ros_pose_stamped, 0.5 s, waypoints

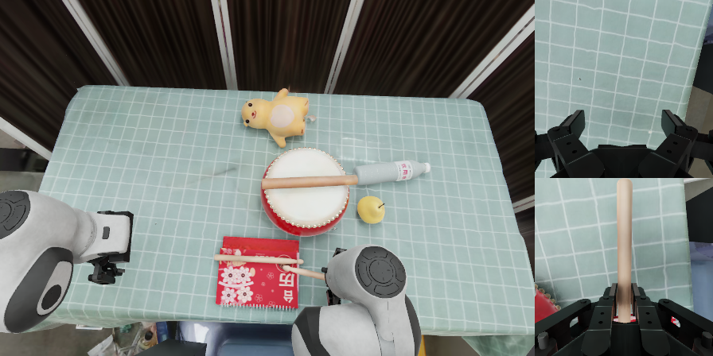R 308 -162 82, 1 -1 -100, -99 12 -1, 15. L 314 331 150, 0 0 -100, -98 -19 0, 85. Camera 262 -3 827, 36 3 -93, 11 -99 1
right_pose: {position: {x: 0.3083, y: -0.1624, z: 0.0822}, orientation: {x: -0.665, y: 0.747, z: -0.008, w: 0.001}}
right_gripper: {position: 0.0153}
left_pose: {position: {x: 0.3139, y: 0.3310, z: 0.1499}, orientation: {x: 0.771, y: -0.637, z: -0.001, w: 0.000}}
left_gripper: {position: 0.0847}

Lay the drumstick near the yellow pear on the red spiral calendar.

right_pose: {position: {x: 0.2849, y: -0.0236, z: 0.0781}, orientation: {x: -0.711, y: 0.704, z: -0.002, w: 0.001}}
right_gripper: {position: 0.0002}
left_pose: {position: {x: 0.3137, y: 0.3311, z: 0.1497}, orientation: {x: 0.771, y: -0.637, z: -0.001, w: 0.000}}
left_gripper: {position: 0.0849}
